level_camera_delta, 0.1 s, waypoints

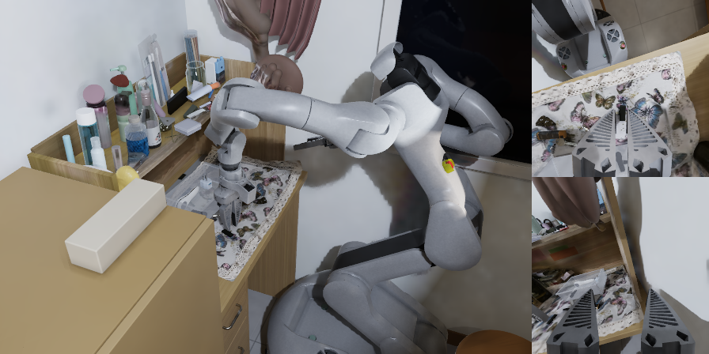R 141 916 1560, -85 41 34, 47 27 84, 118. L -117 1042 1241, -3 100 3, -65 0 -76, 24. Camera 1090, 0 56 83, 100 0 0

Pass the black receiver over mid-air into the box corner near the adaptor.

L500502497500500500502
